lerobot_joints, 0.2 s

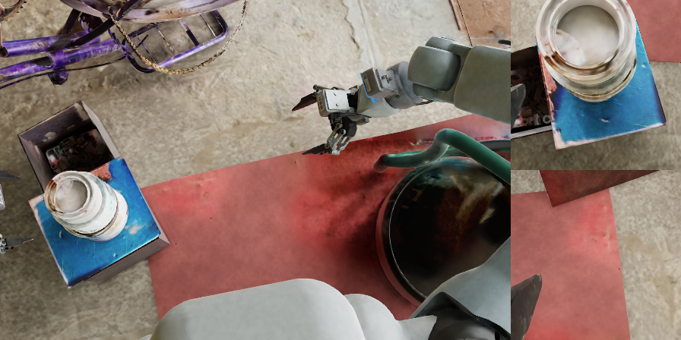R joints -137 -36 61 95 59 16 -37, 400 -152 316, 0 72 -70, 100 0 0, 87. L joints 38 12 10 -108 -40 4 66, 326 332 431, 5 -51 -86, -100 -9 0, 101. Camera 90 -6 1448, 22 -4 -97, -20 -98 0
{"right_j1.pos": -136.9, "right_j2.pos": -35.8, "right_j3.pos": 60.9, "right_j4.pos": 95.0, "right_j5.pos": 59.3, "right_j6.pos": 16.1, "right_j7.pos": -36.7, "right_grip.pos": 86, "left_j1.pos": 38.5, "left_j2.pos": 11.5, "left_j3.pos": 10.1, "left_j4.pos": -107.5, "left_j5.pos": -39.7, "left_j6.pos": 3.6, "left_j7.pos": 66.1, "left_grip.pos": 100}

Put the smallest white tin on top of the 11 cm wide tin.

{"done": true}
